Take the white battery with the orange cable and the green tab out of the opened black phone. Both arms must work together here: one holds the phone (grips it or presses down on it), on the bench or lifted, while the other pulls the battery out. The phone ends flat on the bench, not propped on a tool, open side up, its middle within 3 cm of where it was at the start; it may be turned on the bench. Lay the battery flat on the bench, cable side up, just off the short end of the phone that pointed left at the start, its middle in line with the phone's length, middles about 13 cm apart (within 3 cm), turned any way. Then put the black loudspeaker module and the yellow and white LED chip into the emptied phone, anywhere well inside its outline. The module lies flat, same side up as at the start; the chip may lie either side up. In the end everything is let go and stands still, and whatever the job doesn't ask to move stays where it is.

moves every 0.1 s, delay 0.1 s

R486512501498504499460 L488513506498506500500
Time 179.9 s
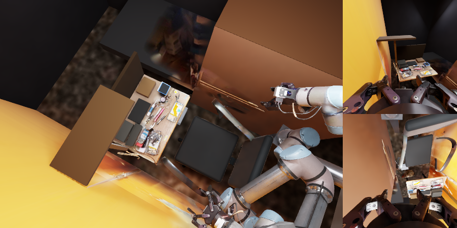C576 R618716328462587531437501422088 L526716212433554551562502579087

R472523503496508498460 L477526512497513500500
R452539505493513497460 L473542532491520500500
R436552506491518496490 L472554551486526501500
R426561507489521496470 L479559570481528502500
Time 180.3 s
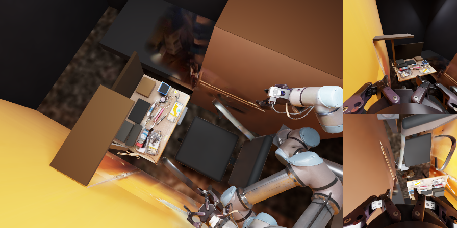C576 R612721329465589530433499426064 L522721215438556555569504573087

R419565507489522495486 L487561585478529504500
R416567507489523495500 L492561593478530504500
R415569507489523495500 L494561597480530504500
R414570507488524495500 L494562598484531502460
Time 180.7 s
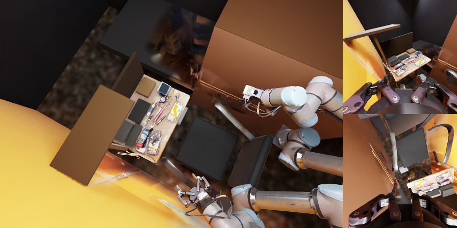C576 R594736331474593527421496439043 L517735232451565558584517552087

R414570507488524495500 L492563597487531500460
R414570507488524495500 L490565596492532497460
R414570507488524495500 L488566594496533494490
R414570507488524495500 L486568593500533492460
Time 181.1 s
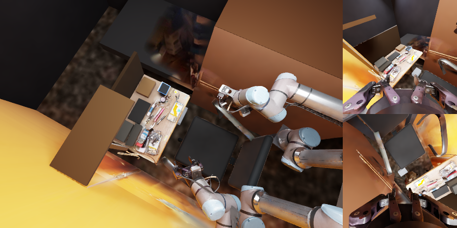C576 R574752333483596522410494456042 L515750255466572561594521527069

R414571507488524494500 L484568592502533490460
R414571506488524494500 L483568591504533490460
R415571506488523494500 L483568590504534489460
R415571506488523495500 L483569590504534489460
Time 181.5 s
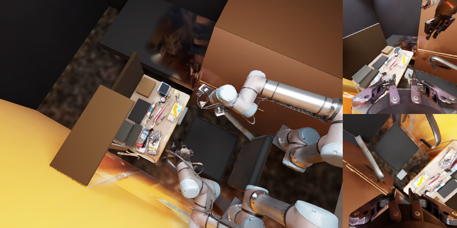C576 R553768335491598515403495476042 L511766277490573568599514500034

R415571507488523495500 L483569589504534489472
R419572506489521495500 L484571586504531489486
R422573506490519496500 L484572582504528490492
R431571505492515496500 L486571573503522492500
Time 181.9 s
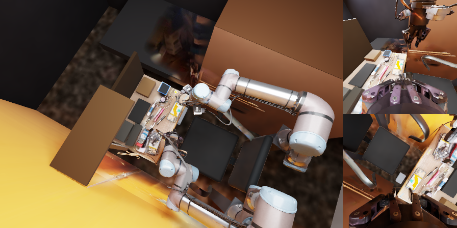C576 R533785336497600506400497494042 L507782298516571569596505473001

R439570505494512497500 L487570565503517494500
R449565504496508498500 L490565554502511496500
R457561504497505499500 L491561546501507497500
R470545502498503499500 L494545532501504498500
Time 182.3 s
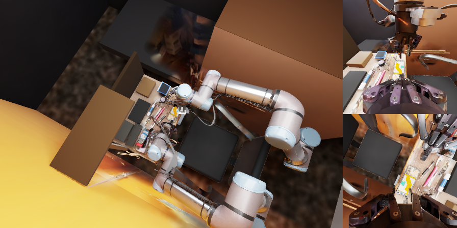C576 R518801338500600501400500505042 L504798314530568567591501459000

R480530501 L496530521
R489517501 L498517512
R494509500 L499509506
R497505500 L500505504
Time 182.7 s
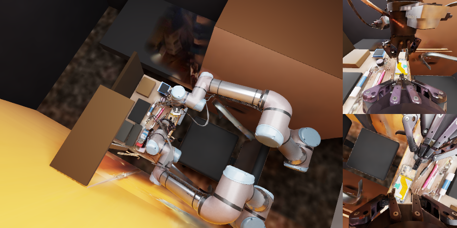C576 R512810338500600500400500507042 L503807320533567567590500456000

R499503500 L500502502
hold
hold
hold
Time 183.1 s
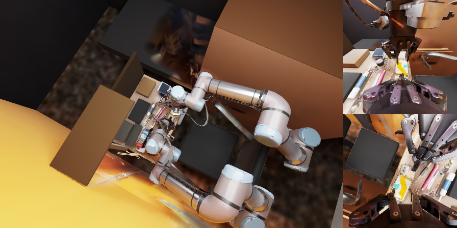C576 R511811338500600499400500507042 L503808321533567567590500456000

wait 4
L503508505
L505519511
R498509500 L505525513
R496519500 L506531514
R495524500 L504527511
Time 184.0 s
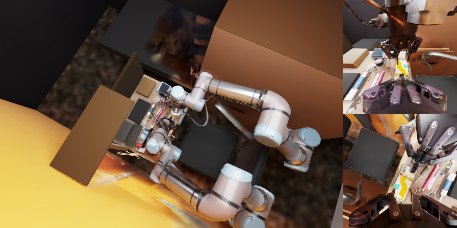C576 R511811338500600499400500507042 L504811322533567567590500456000

R496528500 L503524508
R497525499 L502520505
R498521500 L501516503
R499516499 L501513502
